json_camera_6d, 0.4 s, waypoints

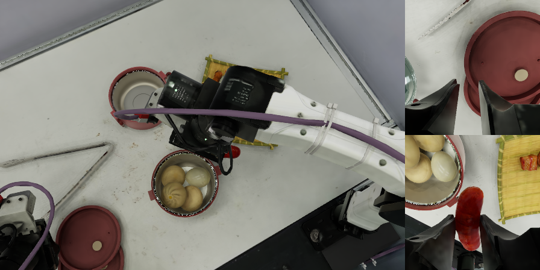R 19 21 623, -23 20 95, 35 -89 28, 27. L -321 236 651, -9 -16 98, 98 -19 6, 24. Camera 775, 1 -27 -96
{"right": {"position": [0.019, 0.021, 0.623], "rotation": [-0.908, -0.397, -0.132, 0.351, -0.895, 0.276], "gripper": 0.027}, "left": {"position": [-0.321, 0.236, 0.651], "rotation": [-0.181, -0.968, -0.174, 0.979, -0.194, 0.056], "gripper": 0.024}}

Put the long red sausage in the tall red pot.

{"right": {"position": [-0.014, 0.055, 0.618], "rotation": [-0.710, -0.702, -0.047, 0.681, -0.703, 0.207], "gripper": 0.020}, "left": {"position": [-0.321, 0.236, 0.651], "rotation": [-0.182, -0.968, -0.173, 0.979, -0.194, 0.056], "gripper": 0.024}}
